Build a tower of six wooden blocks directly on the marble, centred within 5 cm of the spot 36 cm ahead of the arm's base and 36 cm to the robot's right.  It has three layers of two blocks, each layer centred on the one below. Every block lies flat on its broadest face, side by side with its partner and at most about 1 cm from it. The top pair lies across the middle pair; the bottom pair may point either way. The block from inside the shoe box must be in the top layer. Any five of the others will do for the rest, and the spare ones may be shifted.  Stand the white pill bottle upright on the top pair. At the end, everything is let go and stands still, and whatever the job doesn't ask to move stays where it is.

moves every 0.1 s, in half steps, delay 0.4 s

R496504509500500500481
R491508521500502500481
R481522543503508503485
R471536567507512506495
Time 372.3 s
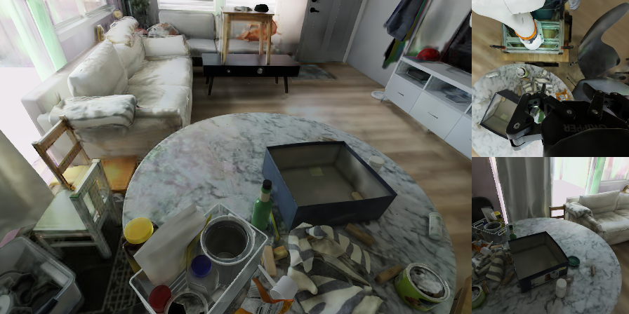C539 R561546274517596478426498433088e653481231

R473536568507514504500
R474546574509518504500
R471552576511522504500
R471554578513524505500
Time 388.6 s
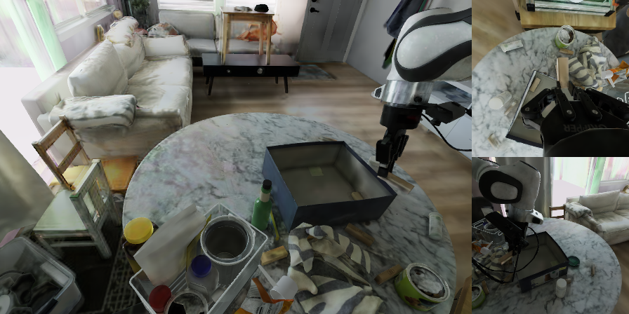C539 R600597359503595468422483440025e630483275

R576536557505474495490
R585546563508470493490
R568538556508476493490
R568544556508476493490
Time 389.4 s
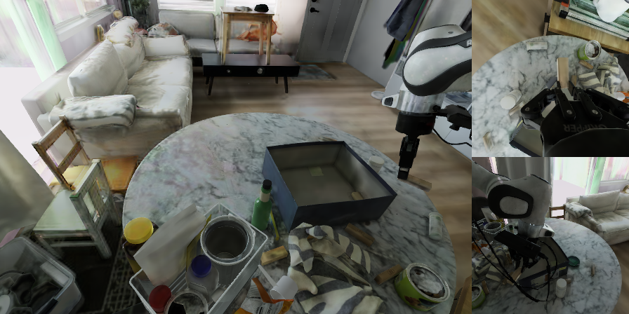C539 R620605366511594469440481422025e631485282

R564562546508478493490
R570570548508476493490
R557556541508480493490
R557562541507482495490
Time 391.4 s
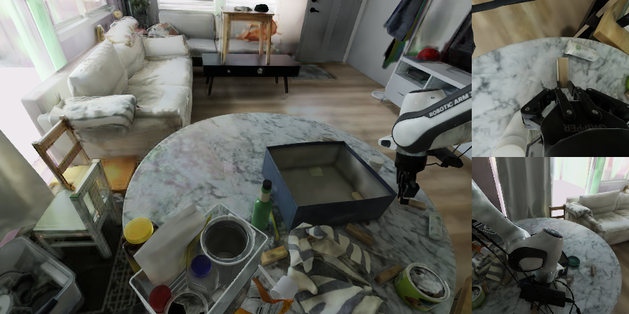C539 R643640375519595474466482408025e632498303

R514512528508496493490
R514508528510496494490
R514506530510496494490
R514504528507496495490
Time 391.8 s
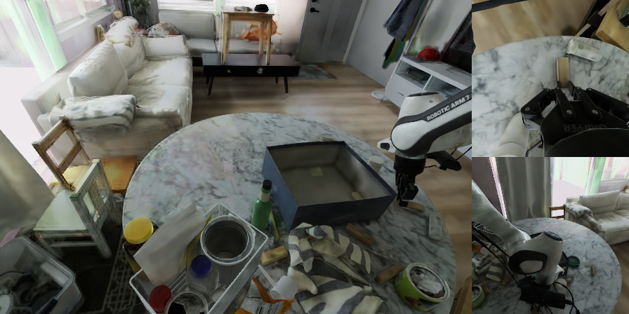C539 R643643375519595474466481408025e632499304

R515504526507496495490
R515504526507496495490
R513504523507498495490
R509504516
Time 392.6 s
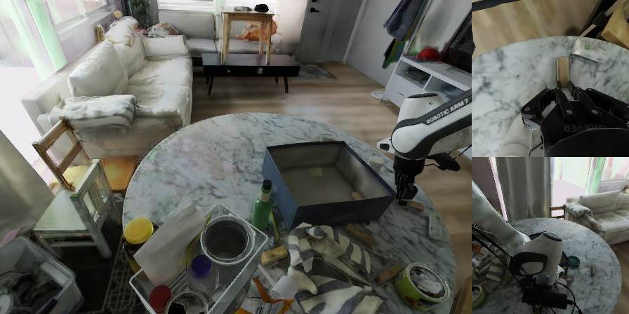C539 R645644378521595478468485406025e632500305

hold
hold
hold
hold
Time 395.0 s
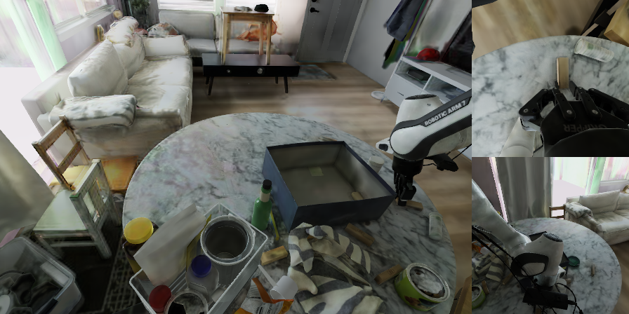C539 R645645378522595478467485407042e632501305

hold
hold
hold
hold
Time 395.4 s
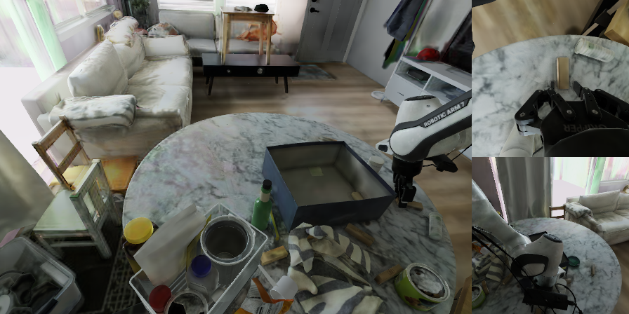C539 R645645379522595478467486407052e632501306

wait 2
R500492500
R498484500
R498472498
R497460493
R496428483502502500500
R496398471504504501500
R487378444512512503494
R478368413522520503494
R457376386526524504500
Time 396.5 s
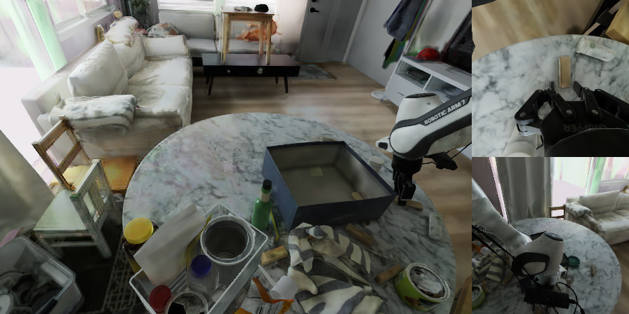C539 R645643380521595479467487406052e633499303

R439390374528522504500
R430412379526518504500
R428432386524514503500
R434448400520512502500
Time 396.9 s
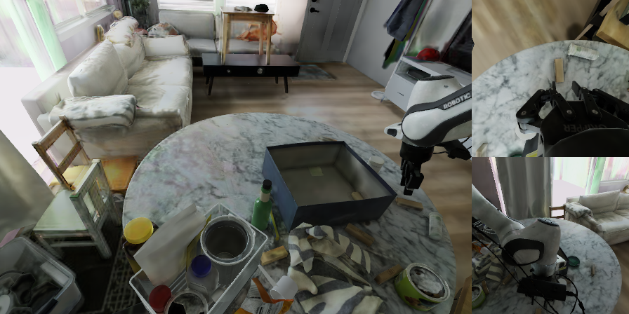C539 R643629378520597485461493408046e633492294

R435460410518510502500
R434466416518510502500
R435468423518510500500
R431476424518510500500
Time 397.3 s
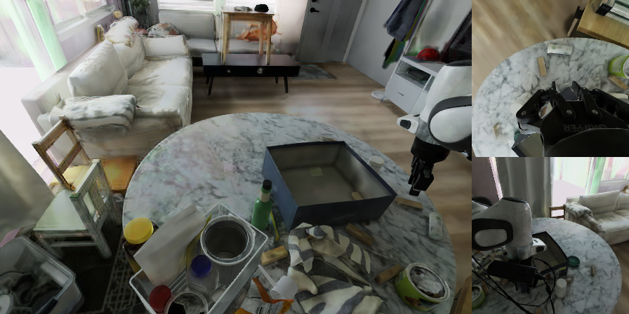C539 R631616363518598495452505412046e635482272

R428482427518510500500
R427488429518510500500
R430506436520510500500
R430524444521512498500
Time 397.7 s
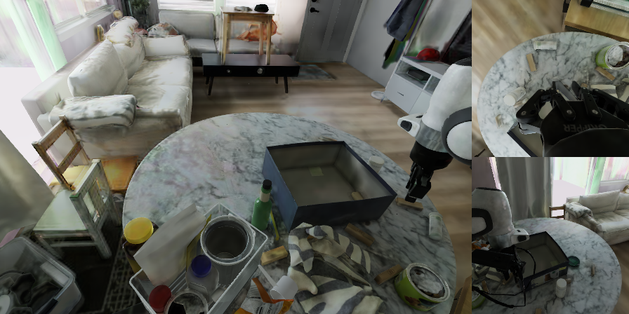C539 R620612354518598502447511416046e635479260

R435534449521512498500
R444554465519512498500
R449568479519510498500
R457580493516510499500
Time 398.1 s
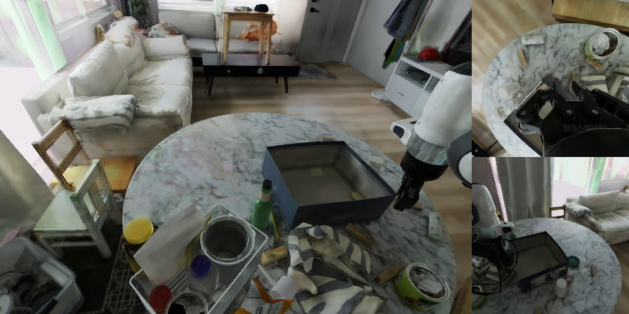C539 R607612347519598510443519420046e635479254

R469584502510510500500
R480580506506508499500
R487566512504508499500
R488554516504506501500
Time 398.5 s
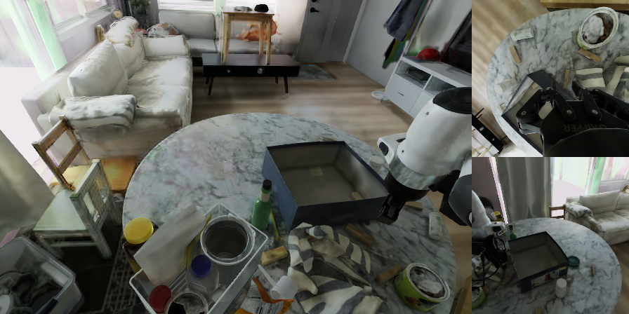C539 R598619342522595520440529426046e632479257

R490538516
R495530515504504501500
R499526514
R501524513
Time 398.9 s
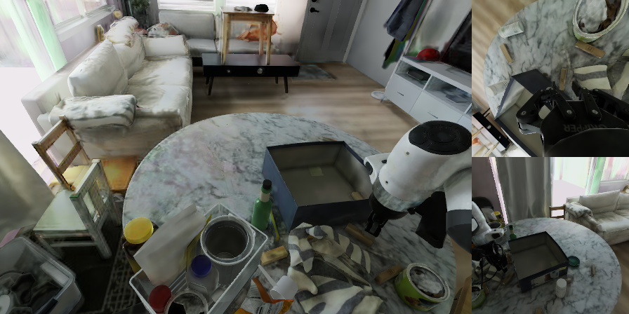C539 R596628342523595523438532429046e628481266

R502524511
R504520511
R507518508
R511516506
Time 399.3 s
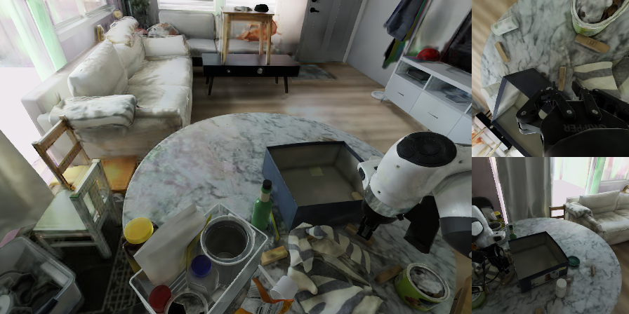C539 R594633343523594524437534430046e626483273

R511512506
R511508506
R509504506
R509502506
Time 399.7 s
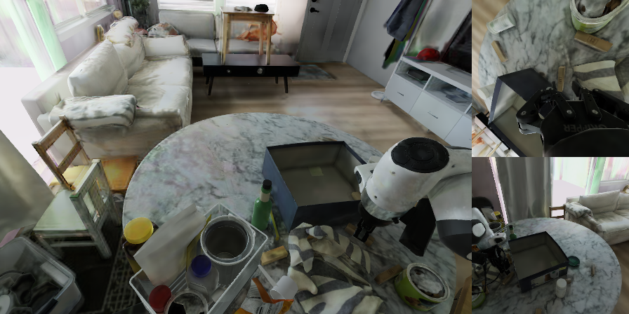C539 R593635343523594524436534431046e626484275

R509502506
R509502506
R505502503
hold
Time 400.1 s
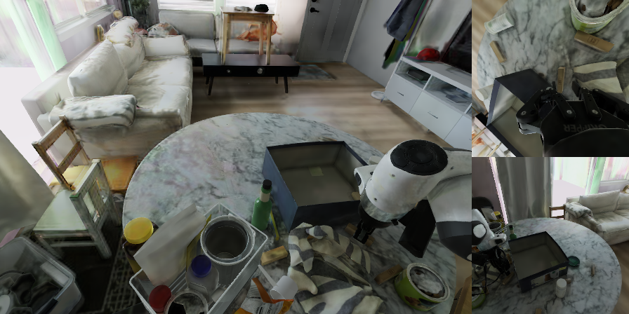C539 R594636343523594524436534431046e626484276

hold
hold
hold
R499508504500502498500
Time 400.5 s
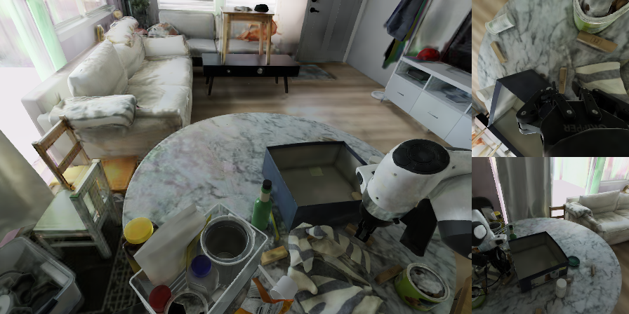C539 R595637344523594524436533431046e626484277

R500518508
R500520508
R502524509500504500500
R503522507
R501522506
R499516504
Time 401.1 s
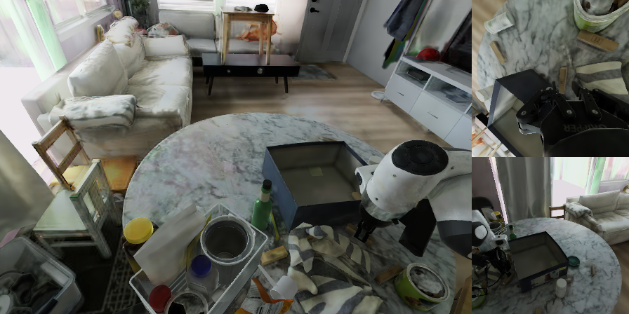C539 R595638345523594525436534431046e626485278

R500514502
R500514500
R500512500
R500508500
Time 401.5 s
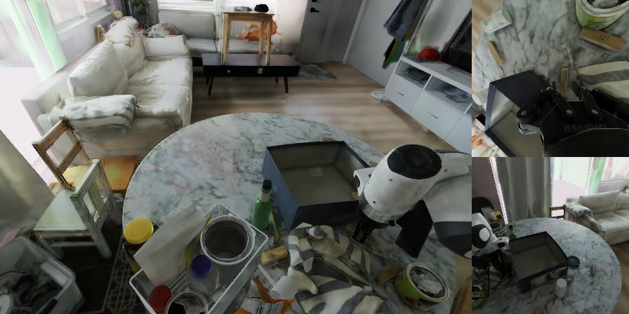C539 R596641345524594524435534432046e625486282

R498504500
hold
hold
hold
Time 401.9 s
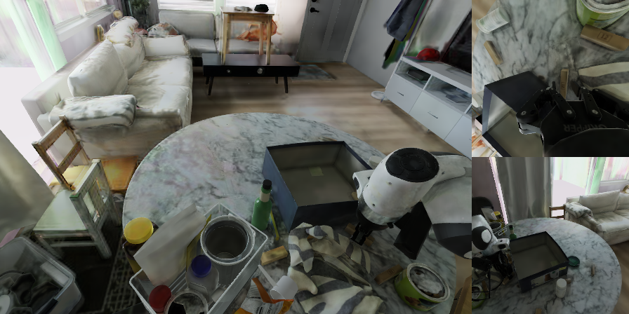C539 R596643345523594524435533432046e625487284

R498498500500500498460
R498500500500500498460
R498500500500500498460
R500500498500500498467
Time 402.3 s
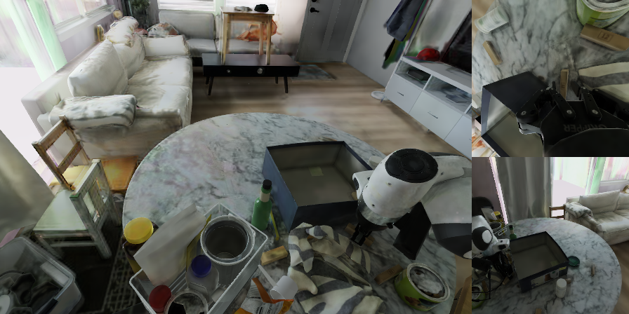C539 R596643346523594524435533432046e625487284

R502500498500500498476
R504500499500502498482
R504500499500502498482
R504500499500500498482
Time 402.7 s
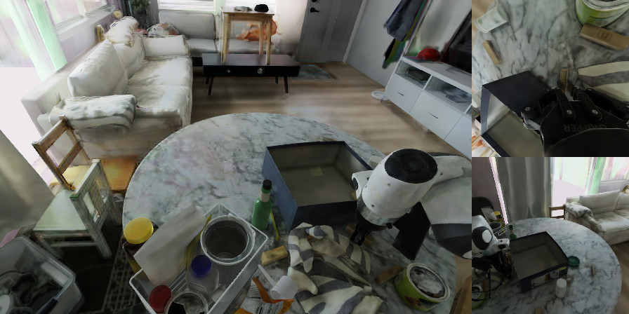C539 R595643346523594524435534432021e625487284

R504500499
R504500499
R504500499
R504500499
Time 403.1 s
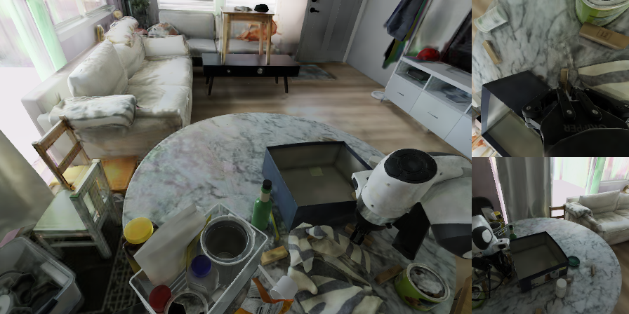C539 R595643346523594524435534432018e624487284

R505494495
R506486493
R507472487
R508456481
R511430478497500503490
R514408474495496505490
R521386478494492507490
R533372480492490509490
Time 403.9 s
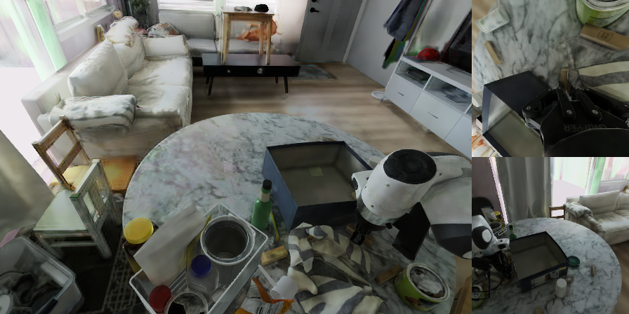C539 R596642345524594524435534433018e625486282

R548362484489486514490
R560358488484484517490
R575360502478478524490
R583364512476476527490
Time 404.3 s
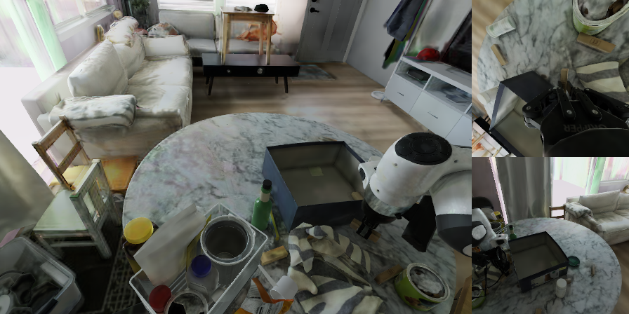C539 R597631344522596520434529431018e628482270

R580396527475474529490
R571424540475476529490
R560448552476478527490
R554476565477480524490
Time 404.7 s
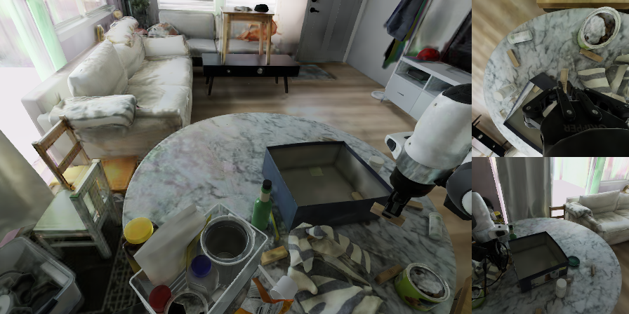C539 R606615345515598512436519426018e634479255

R549494576477480522490
R547508584477480520490
R549522588477482520490
R550530593480484518490
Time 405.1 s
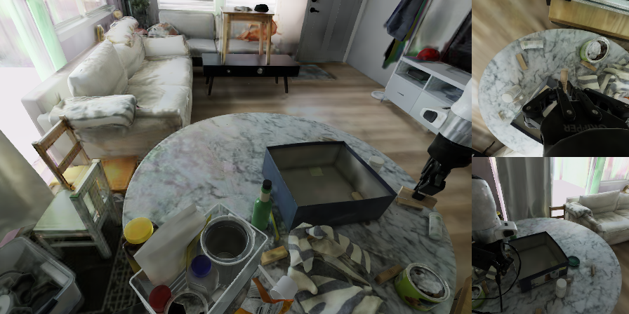C539 R621603350502600498442499418018e641478251

R551536595480484518490
R535528575487488514490
R535534575487488514490
R537538574486488515490
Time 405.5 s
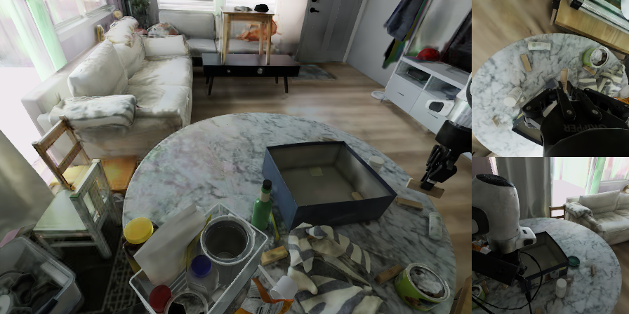C539 R628604357495599487448487416018e640479261

R544544579484486519490
R537534567490490516490
R538544570490490516490
R537552567488488516490
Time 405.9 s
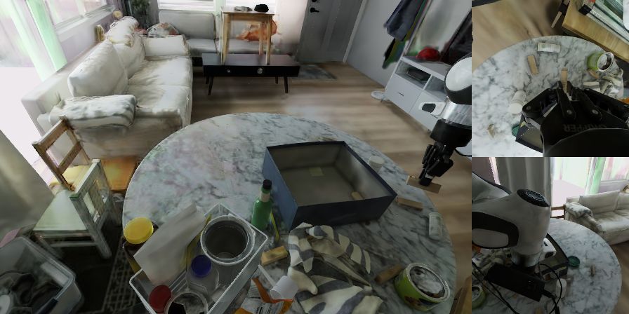C539 R636610366492597476453476415018e636484278

R540558572486488517490
R530546562490490516490
R529554564490490516490
R529560564490490518490
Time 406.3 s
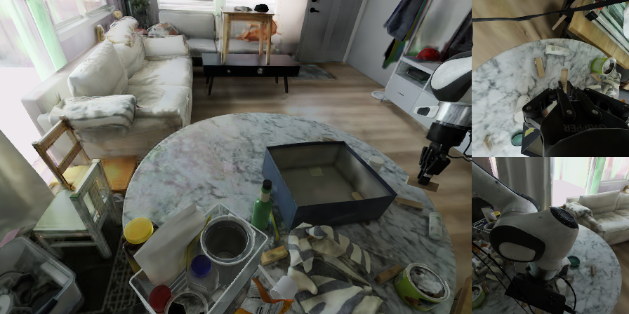C539 R643616372490594468458467416018e634491292

R530566568488490520490
R522554560492492519490
R521558556494492517490
R514554548494492517490
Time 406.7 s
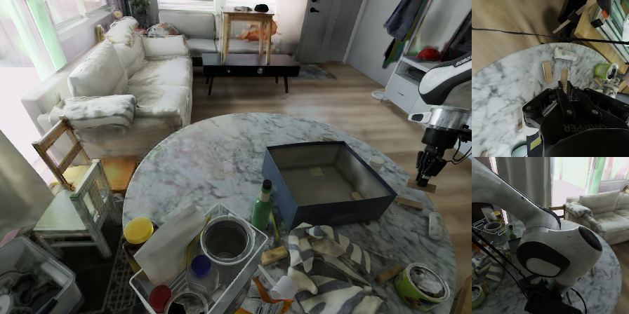C539 R649623377489591460462459417018e634500304

R509548545496494518490
R504536540498496518490
R501532533501498516490
R496528528502498517490
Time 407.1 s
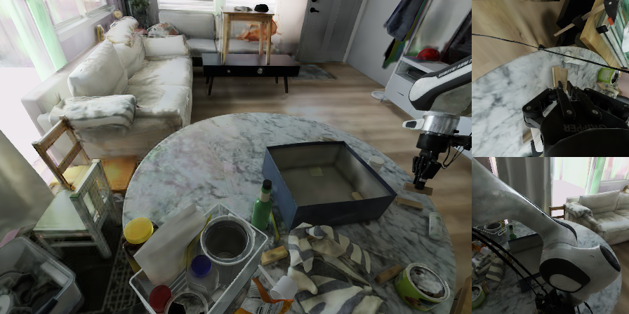C539 R654632381489587453466452419018e635510313

R493526523505498515490
R491520523505498515490
R488520518505500515490
R488518516507500516490
